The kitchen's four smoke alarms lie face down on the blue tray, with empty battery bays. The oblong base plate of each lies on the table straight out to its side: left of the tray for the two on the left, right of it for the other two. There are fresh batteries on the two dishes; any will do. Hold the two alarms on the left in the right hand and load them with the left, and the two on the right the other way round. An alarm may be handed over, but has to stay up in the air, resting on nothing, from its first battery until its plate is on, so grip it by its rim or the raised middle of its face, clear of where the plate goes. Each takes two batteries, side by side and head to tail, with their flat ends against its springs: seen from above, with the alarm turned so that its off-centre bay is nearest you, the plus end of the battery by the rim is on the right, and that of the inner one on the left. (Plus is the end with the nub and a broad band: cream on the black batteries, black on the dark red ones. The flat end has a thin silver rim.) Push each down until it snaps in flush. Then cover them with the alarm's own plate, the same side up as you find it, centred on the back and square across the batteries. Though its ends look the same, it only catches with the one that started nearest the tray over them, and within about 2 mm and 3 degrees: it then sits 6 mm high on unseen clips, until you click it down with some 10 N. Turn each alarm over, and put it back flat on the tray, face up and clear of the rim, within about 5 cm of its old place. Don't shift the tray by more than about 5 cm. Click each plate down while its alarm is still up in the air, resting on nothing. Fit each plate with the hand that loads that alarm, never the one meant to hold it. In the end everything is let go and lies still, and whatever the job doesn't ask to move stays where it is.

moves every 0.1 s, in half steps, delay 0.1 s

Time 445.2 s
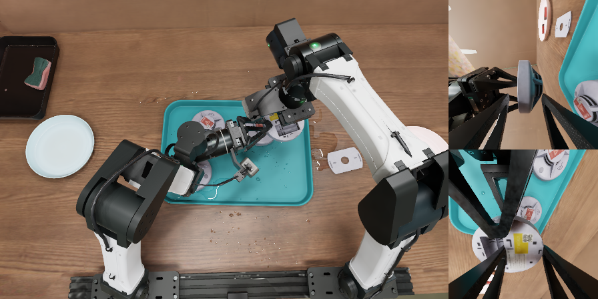C570 R530665331496599511465489593053 L524668323594500535494599514049

L499506502
L499504502500498500460
L500502500500498500460
L500502500500500500472
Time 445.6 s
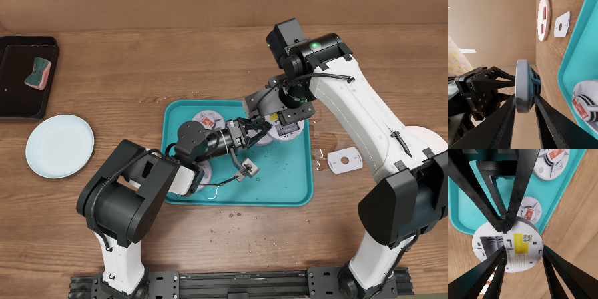C570 R531665331496599511465489593053 L524668323594501535494599513026

L498502499500500500478
L498500499500500500478
L498502499500500500478
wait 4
R500500500498500499518
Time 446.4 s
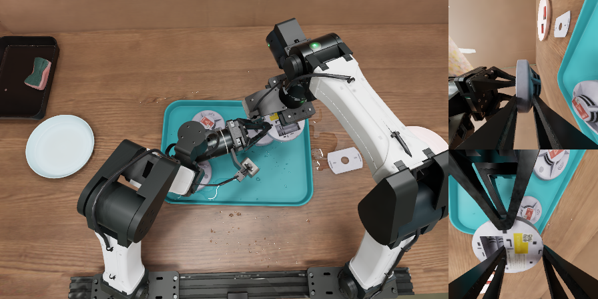C570 R531665331496599511464489593053 L524668323594501535494599513023

R500500500498500499518
R500500500500500500515
L500494500
L500494500
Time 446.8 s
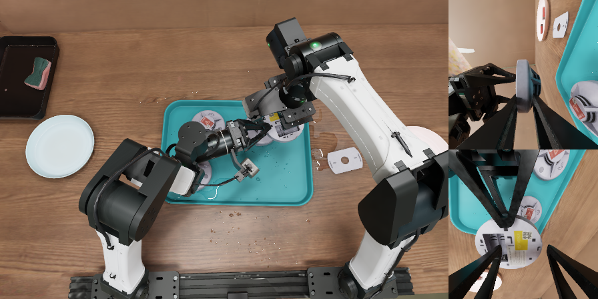C570 R531665331496599511464489593069 L524669323594502535494599512023

L500492500
R504482497 L500494500
R509462495 L500494500
R553452501498524499500 L500494500
R596454505496548498500 L500494500
R636478509495572497500 L500494500
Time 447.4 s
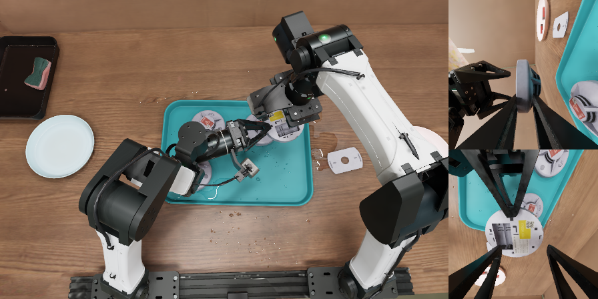C570 R533661330497600509466491594069 L524669323594502535494599512023

R650500512496586496500 L500494500
R654522513492592494500 L500494500
R654542509486594493500 L500494500
R652556508483592494500 L500494500
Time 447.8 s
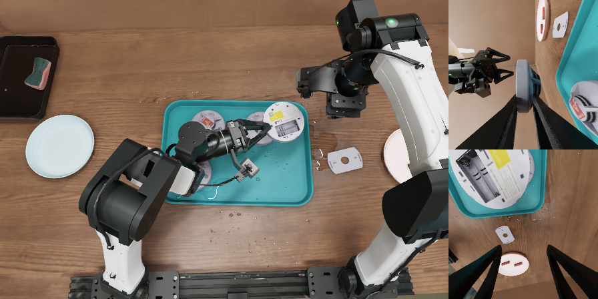C570 R562658334503600507514493599069 L524669323594502535494599512023

R649570509480592495500 L500494500
R649578504479590497500 L500494500
R649574500482588496500 L500494500
R648568488483586494500 L500494500
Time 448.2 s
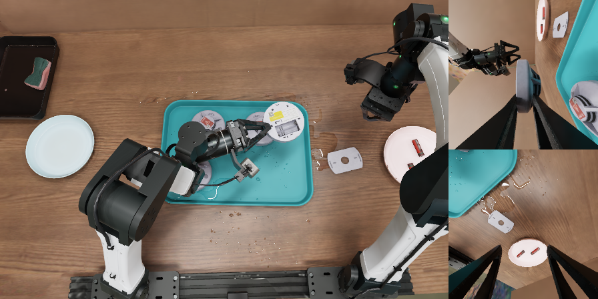C570 R588666335506600497559499580069 L524669323594502535494599512023

R648568479483584494500 L500496500
R643576468485582495460
R641582462485580495460
R610594467487562496478
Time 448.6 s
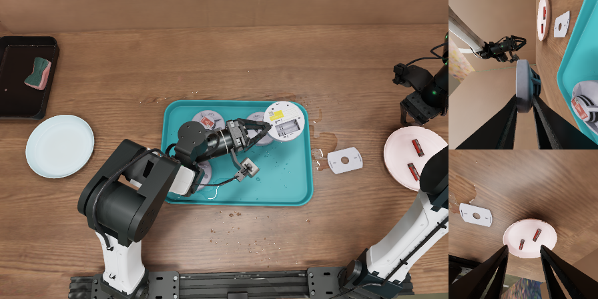C570 R614674330504599487589502546040 L524669323594501535494599513023

R583604476490546497500
R544596484491524500500
R513590482487510505500
R499570484487504505500
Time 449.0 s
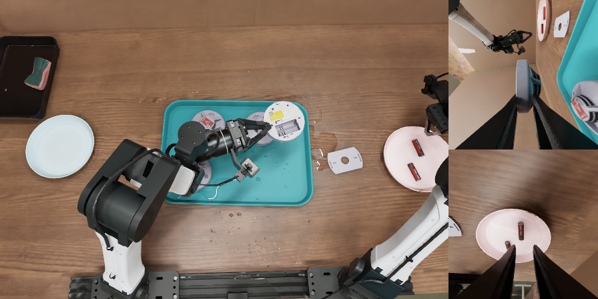C570 R630685328504599486597499523028 L524669323594501535494599513023

R493552488488502505500
R490540488489500504500
R492538489491500505500
R492538489491500505500
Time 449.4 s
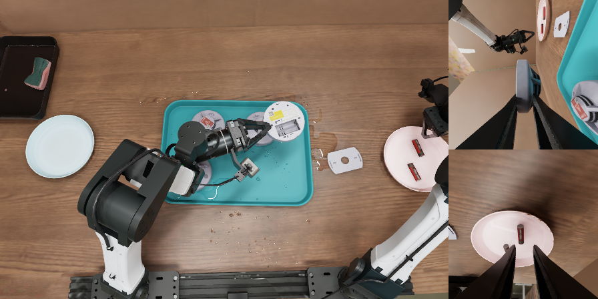C570 R630688327504599485597500523028 L524669323594501535494599513023

R492538489491500505500
R491532491491500505500
R494522495494500504500
R499508497
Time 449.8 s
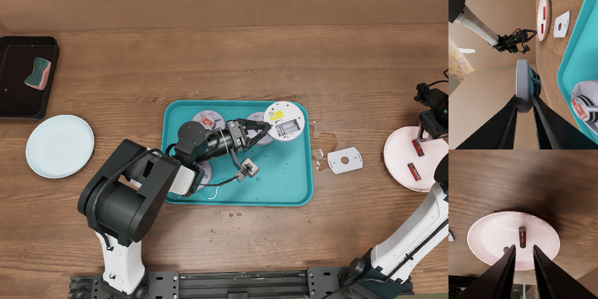C570 R629691326502598482597502523028 L524669323594501535494599513023

hold
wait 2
R495512502
R492522503
R492520498
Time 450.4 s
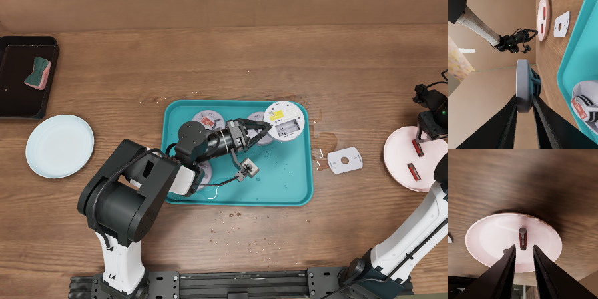C570 R629693326502598482597502523028 L524669323594501535494599513023

R494518499
R496518500
R494522499
R494522499
